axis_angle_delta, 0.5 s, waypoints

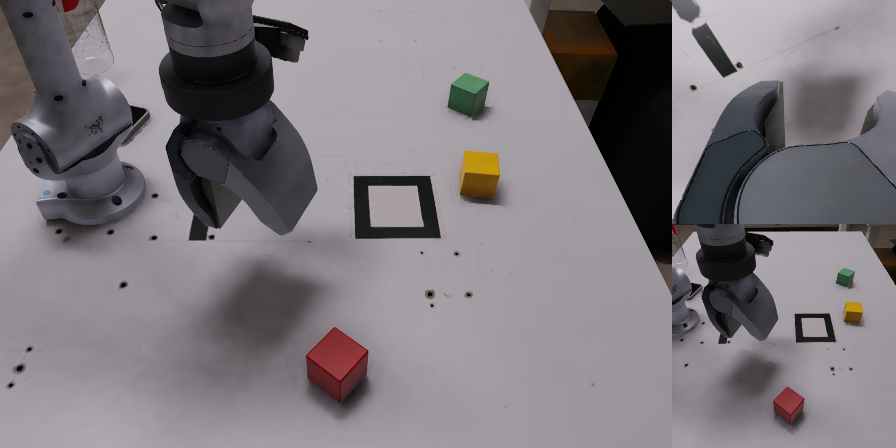R 195 -114 88, 0 1 -100, 92 -40 -1, 67. Camera 274 -511 473, 2 69 -72, 100 -2 0

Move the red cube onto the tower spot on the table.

position: 7.6 -12.9 -2.0; rotation: -0.07 -0.02 -1.00 16.8; gripper: 6.6
